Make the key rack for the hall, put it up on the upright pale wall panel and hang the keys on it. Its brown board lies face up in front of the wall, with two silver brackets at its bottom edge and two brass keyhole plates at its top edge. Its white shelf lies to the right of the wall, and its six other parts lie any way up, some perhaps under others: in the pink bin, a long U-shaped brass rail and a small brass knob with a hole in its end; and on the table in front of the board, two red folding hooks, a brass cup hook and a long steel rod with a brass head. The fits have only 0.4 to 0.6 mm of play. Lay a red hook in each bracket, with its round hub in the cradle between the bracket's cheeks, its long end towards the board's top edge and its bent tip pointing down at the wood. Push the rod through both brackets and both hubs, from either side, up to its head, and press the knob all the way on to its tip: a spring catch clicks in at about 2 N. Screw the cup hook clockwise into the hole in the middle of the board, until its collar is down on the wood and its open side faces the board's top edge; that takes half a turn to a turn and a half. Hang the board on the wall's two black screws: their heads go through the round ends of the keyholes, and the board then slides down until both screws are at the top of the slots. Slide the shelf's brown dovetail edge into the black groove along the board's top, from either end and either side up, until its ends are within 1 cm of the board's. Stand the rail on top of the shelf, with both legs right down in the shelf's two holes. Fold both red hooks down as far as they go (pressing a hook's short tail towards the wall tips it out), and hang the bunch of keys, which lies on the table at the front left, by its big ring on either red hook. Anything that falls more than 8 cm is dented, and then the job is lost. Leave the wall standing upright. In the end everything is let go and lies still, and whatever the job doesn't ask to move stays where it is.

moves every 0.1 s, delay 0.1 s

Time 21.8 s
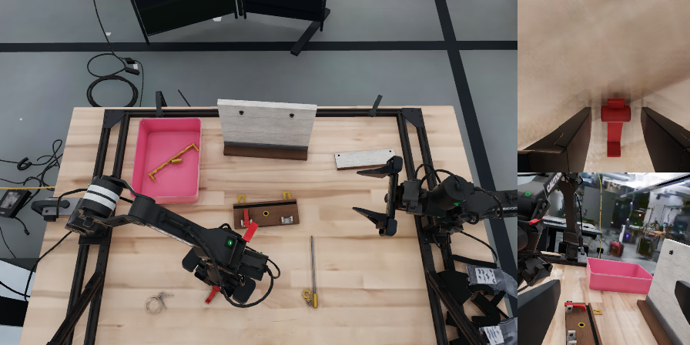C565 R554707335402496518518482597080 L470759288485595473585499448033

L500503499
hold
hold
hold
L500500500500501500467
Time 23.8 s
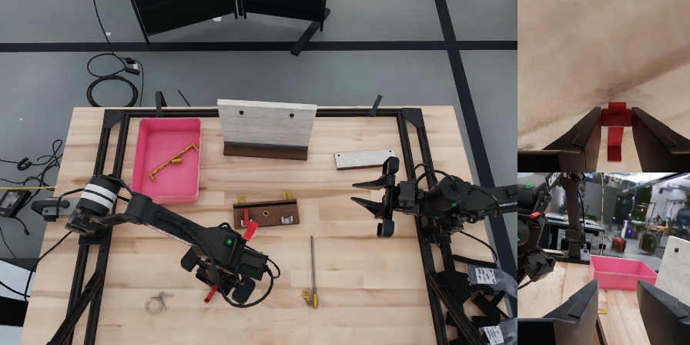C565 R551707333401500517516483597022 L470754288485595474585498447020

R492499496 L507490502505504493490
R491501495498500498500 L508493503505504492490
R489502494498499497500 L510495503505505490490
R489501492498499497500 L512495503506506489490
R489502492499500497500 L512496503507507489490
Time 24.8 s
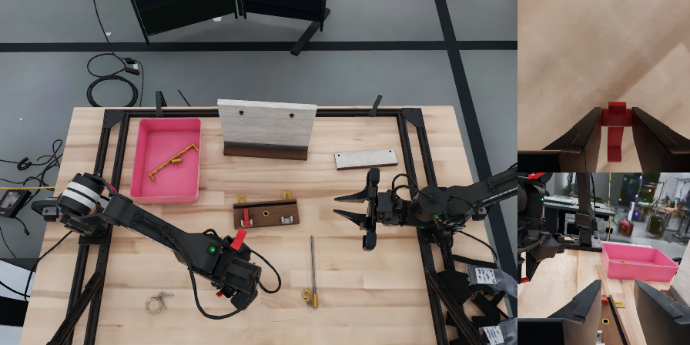C565 R540710326402512515513485598022 L480750291516599495569485429020

R490506491 L512496503507506489490
R490506491499500498500 L511496503507507489490
R491506491499500498500 L511495503506507489490
R491506491500500498500 L511496503506507489490
R491508491500500498500 L512495503507506489490
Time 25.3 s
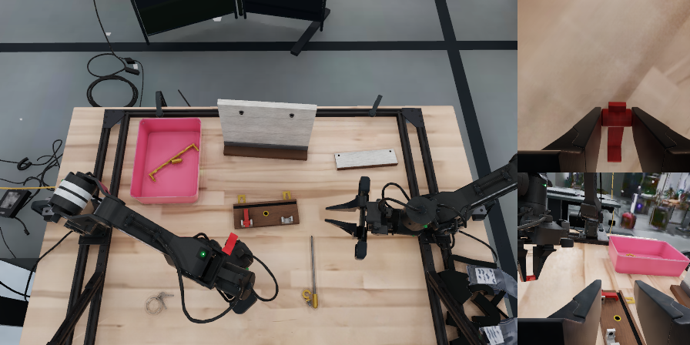C565 R536713321402515515513484598022 L485748292534594503556482419020

R492508491500500498500 L512496504507506489490
R492508491 L512495503507506489490
R493508491500500498500 L511496503507506489490
R493508491 L512495503507506489490
R493509491500499498500 L512495502507507489490
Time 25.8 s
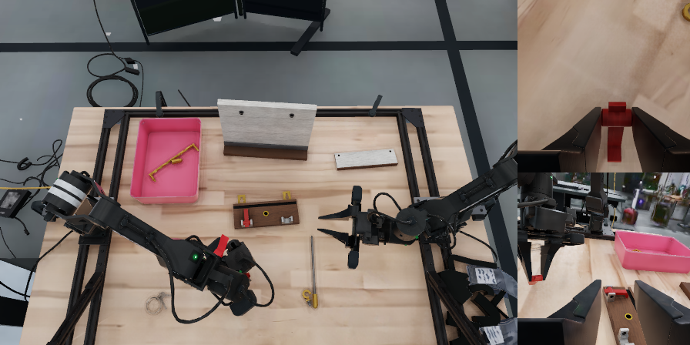C565 R532717317403518515512484598022 L491747294552585509543483411020

R493509491 L512495503507507488490
R494509490500500498500 L511495503507506488490
R495510491 L511495503506506489490
R495511492 L512494503506506489490
R495510491500500499500 L512496503507506489490
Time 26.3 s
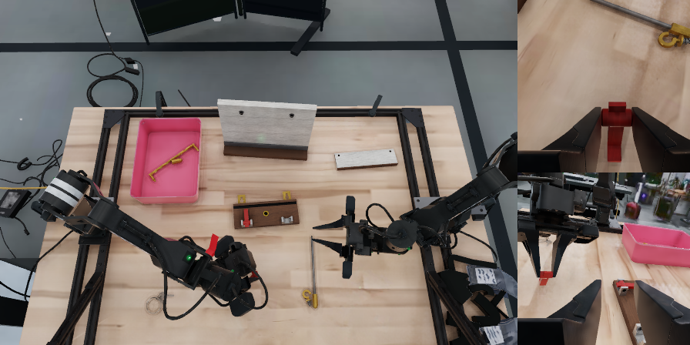C565 R529722312403520515512483598022 L496745295568573510529486405020

R495510491500500498500 L512496503507506489490
R496511491 L511496503507506489490
R496511491501499498500 L511495503507506489490
R496510491 L511495503507506489490
R497511491 L511496503507506489490
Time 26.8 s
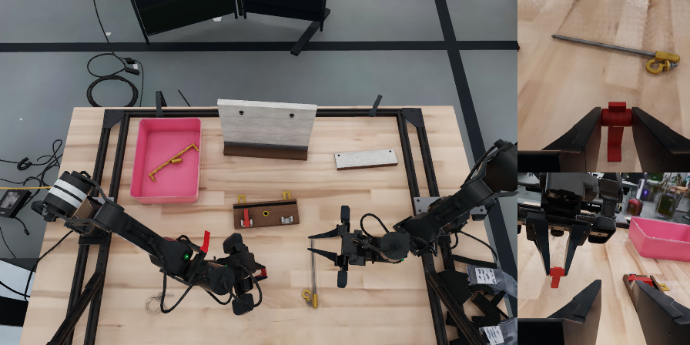C565 R527727308404523515510482598022 L502744296582557510516494401020

R497511491500500499500 L511496503507507489490
R498512491 L511496503507506489490
R498511492 L511495503507506490490
R499507496 L507497501504504494490
R499507496501500499500 L506497501503504494490
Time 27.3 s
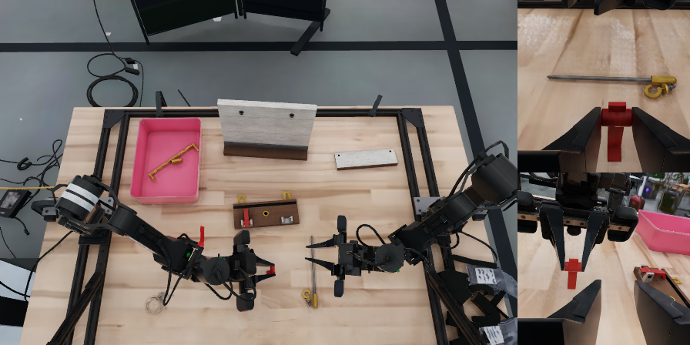C565 R526732304404523514510482598022 L507742297591541506505504400020

R499508495 L507497502504504493490
R499508495 L507498501504504493490
R499507496 L507497501505504494490
R499507496 L506498501504504494490
R500506495500500499500 L506498501504503494490
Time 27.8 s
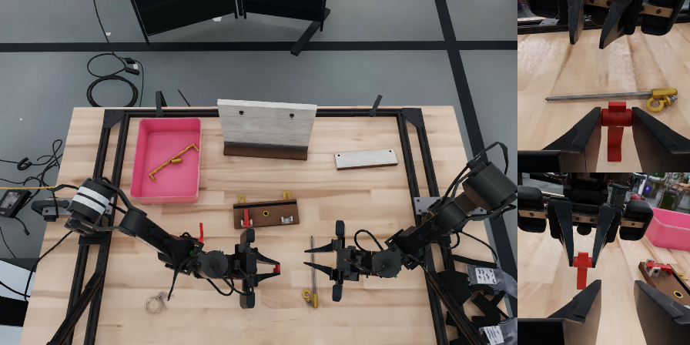C565 R525735302404524515510480598022 L510741298595531502499509400020

R500506496 L505498501503503495490
R500505497 L505497502502502496490
R500505497 L504498502502502496490
R500505497 L504498501503502496490
R500505497501500499500 L504499501503503496490
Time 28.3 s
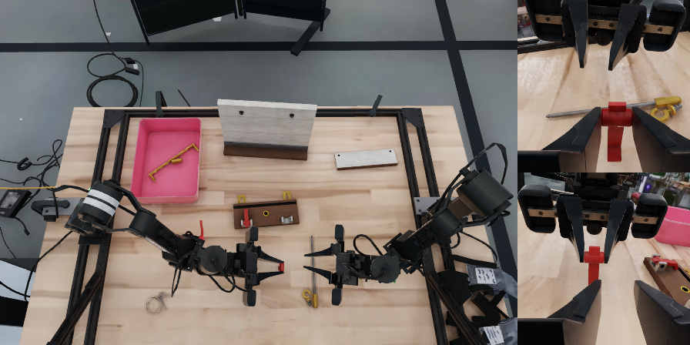C565 R525738300404525515510480598022 L512740298597524499496514401020

R500504498 L505497501502503496490
R500504499 L504497500502502496490
R500504498 L504497500502501496490
R500504498 L504498500502502496490
R500504498 L505497501502502496490
